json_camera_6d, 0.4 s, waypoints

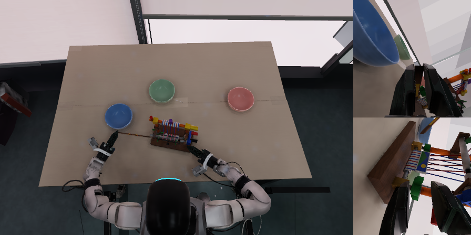R 60 140 1036, -79 -43 43, -27 -38 -88, 24. L -269 69 1041, 47 -86 21, 31 -6 -95, 10. Camera 1077, 0 -39 -92
{"right": {"position": [0.060, 0.140, 1.036], "rotation": [-0.544, 0.820, -0.181, -0.275, -0.377, -0.884], "gripper": 0.024}, "left": {"position": [-0.269, 0.069, 1.041], "rotation": [-0.825, -0.514, -0.233, 0.308, -0.063, -0.949], "gripper": 0.010}}

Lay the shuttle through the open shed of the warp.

{"right": {"position": [0.060, 0.140, 1.036], "rotation": [-0.541, 0.821, -0.182, -0.274, -0.377, -0.885], "gripper": 0.024}, "left": {"position": [-0.240, 0.066, 1.032], "rotation": [-0.848, -0.525, 0.075, 0.050, -0.220, -0.974], "gripper": 0.000}}
